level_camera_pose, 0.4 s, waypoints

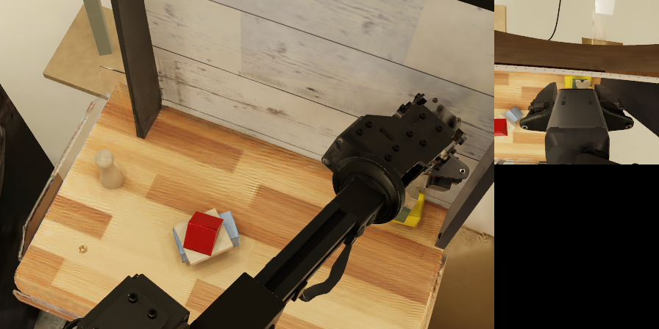R 139 648 287, 12 95 28, 95 -3 -31, 56. Camera 771, 0 91 41, 100 0 0
R535662322512595528595497469056

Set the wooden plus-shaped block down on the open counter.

R535672321510596527595499467056
